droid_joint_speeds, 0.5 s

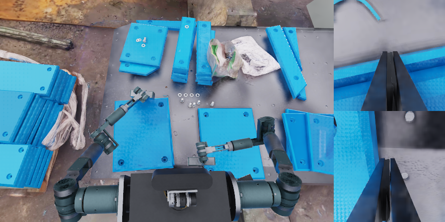R joints -44 76 -6 -109 43 95 -80, 173 -175 88, 4 -9 -99, 4 100 -9, 0. L joints -129 -96 144 -47 -21 62 -37, 648 168 59, 27 -9 -96, -14 -99 6, 0. Camera 27 42 1396, 36 -2 -93, -3 -100 1

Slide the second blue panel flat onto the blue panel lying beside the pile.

[0.00, 0.00, 0.00, 0.00, 0.00, 0.00, 0.00, 1.00, 0.01, 0.00, 0.01, -0.04, -0.02, 0.09, 0.00, 1.00]
